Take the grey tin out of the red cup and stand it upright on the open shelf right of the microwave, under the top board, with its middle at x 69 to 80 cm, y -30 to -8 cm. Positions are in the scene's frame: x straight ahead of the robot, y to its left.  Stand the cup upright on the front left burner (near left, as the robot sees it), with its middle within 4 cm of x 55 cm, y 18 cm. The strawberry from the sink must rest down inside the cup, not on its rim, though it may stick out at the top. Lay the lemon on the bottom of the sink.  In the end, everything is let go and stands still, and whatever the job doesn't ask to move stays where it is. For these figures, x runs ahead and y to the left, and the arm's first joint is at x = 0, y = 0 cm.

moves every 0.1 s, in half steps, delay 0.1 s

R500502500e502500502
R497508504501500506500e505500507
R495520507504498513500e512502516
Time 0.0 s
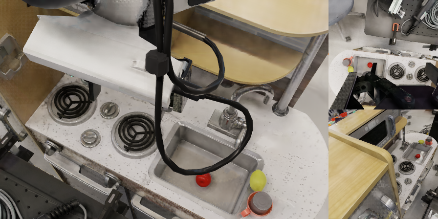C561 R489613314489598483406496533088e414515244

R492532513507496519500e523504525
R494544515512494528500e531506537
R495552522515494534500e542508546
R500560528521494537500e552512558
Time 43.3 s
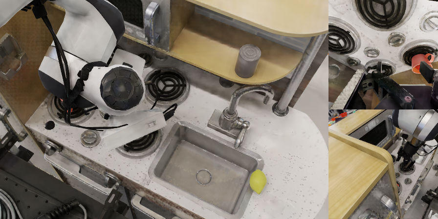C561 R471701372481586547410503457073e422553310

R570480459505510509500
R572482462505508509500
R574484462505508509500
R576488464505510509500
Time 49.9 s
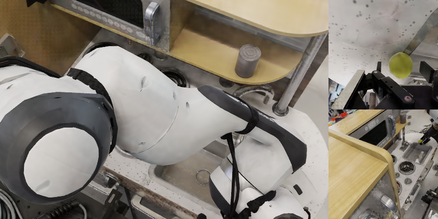C561 R558725330510584553402500519073e465592299

hold
R498498498500498500460
R498498498500498500460
R498498498500498500460
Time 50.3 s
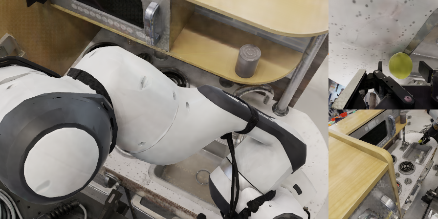C561 R558725330510584553402500519056e465592299

R498498498500498500460
R498498498500498500460
R498498498500498500460
R498498500500498500465
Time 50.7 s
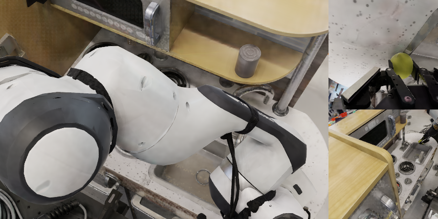C561 R558725330510584553402500518036e465592299

R498498500500500500465
R498498500500500500465
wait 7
R498496500
R498476500
R498454500
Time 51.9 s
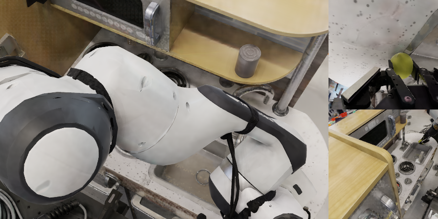C561 R558725330510584553402500518036e465590299

R483434508
R463422517498498502490
R436444525494496503490
R417468531491496505490
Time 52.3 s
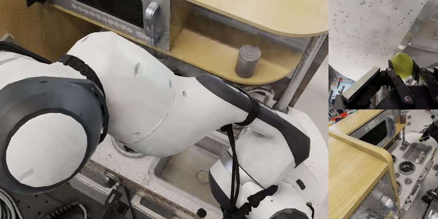C561 R557716332511584554402501519036e462585301

R407494529489496505490
R408512525485498504490
R416526523488500502490
R426536524488502500490
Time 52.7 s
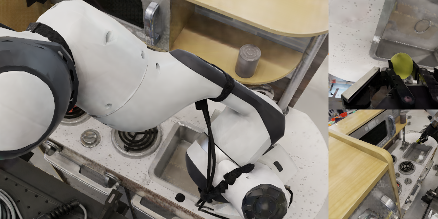C561 R543716337507586550401500516036e455579306

R440548522492502501490
R453558518494502499490
R474572513
R489582505494502497490
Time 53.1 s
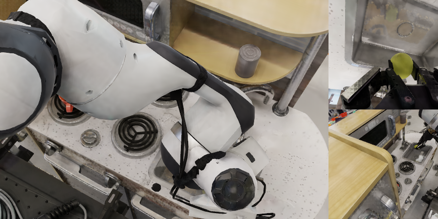C561 R533722341506588548401498516036e451580309

R504572501494502497490
R514570504497502495490
R521564507
R523562507
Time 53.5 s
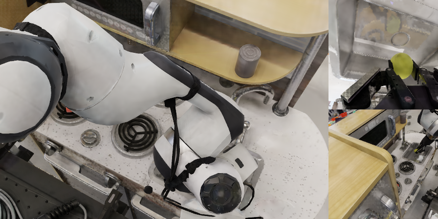C561 R530731340506588546401498516036e451586310

R523558507
R525548508
R525542508
R523538507
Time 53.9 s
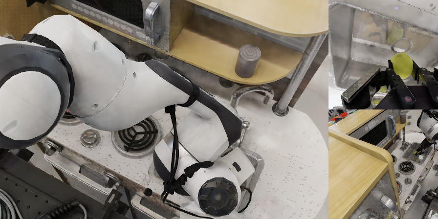C561 R530736340506588546401499516036e452590310

R521538507
R521538507
R519540507
R519536507
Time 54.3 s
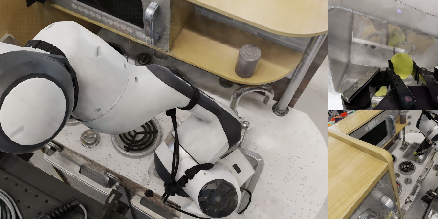C561 R531738340506588546401499516036e453593310

R519532507
R520526505
R520522505
R520518505
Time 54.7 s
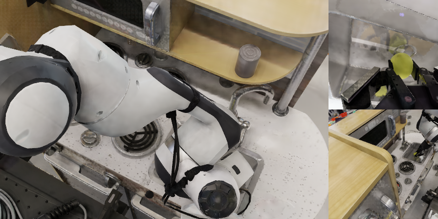C561 R531740340506588546401499516036e453594310

R517518506
R515516506
R510514503
R506508503
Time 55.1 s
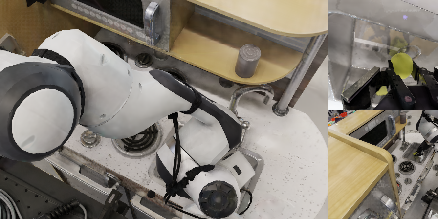C561 R533742341508588546401500517036e454596309

R502502502
R500498502
hold
hold
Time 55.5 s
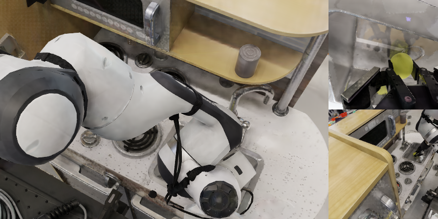C561 R533742341508588546401501517036e454597309

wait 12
R498498498498500502531
R498498498498500502531
R498498498498500502531
R498496500500500502523
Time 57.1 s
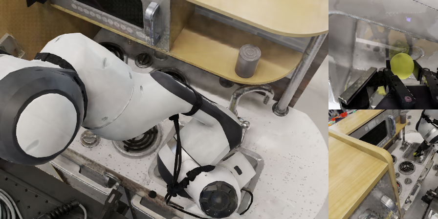C561 R533742341508588546401500517057e454597309

R499474496500500500514
R499450492500500500505
R498408484
R495372477
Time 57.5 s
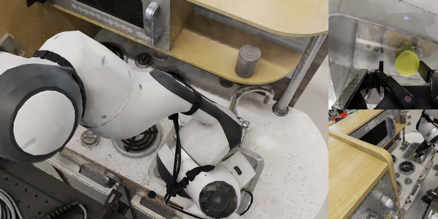C561 R533739340509589545401501517066e453593309

R491350475
R484342473
R477364479503500506500
R474390482505500507500
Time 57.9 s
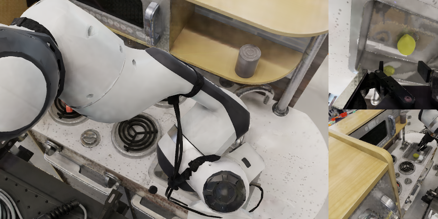C561 R535720336511589544401504517066e451579309

R475430488505500507500
R479462493505500507500
R484482498503498506500
R490492501503498505500
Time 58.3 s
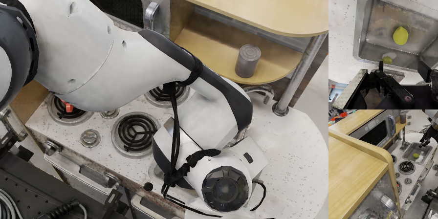C561 R533712335510589545402502517066e449570307

R494492503
R497490506
R501490504
R502490502
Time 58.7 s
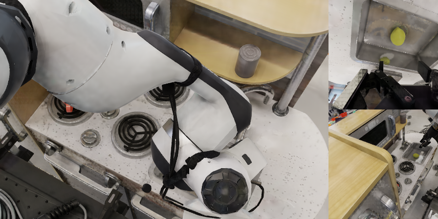C561 R532712335508589546401501517066e448569307

R502494502
hold
hold
hold
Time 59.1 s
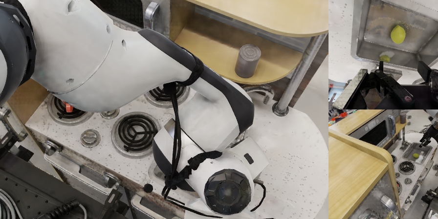C561 R532711335508588546401501516066e448569307

hold
hold
hold
hold
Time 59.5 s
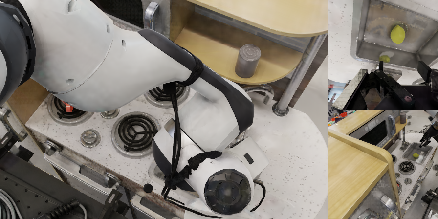C561 R532711335508588546401500517066e448569307

hold
hold
hold
hold
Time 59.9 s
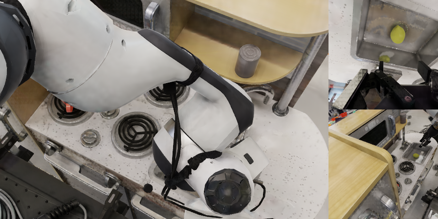C561 R532711335508588546401500517066e448569307

hold
hold
hold
hold
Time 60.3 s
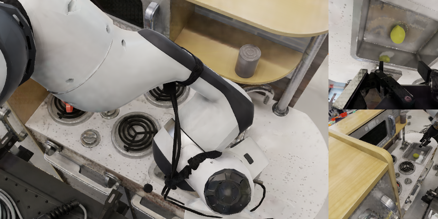C561 R532711335508588546401500517066e448569307

done
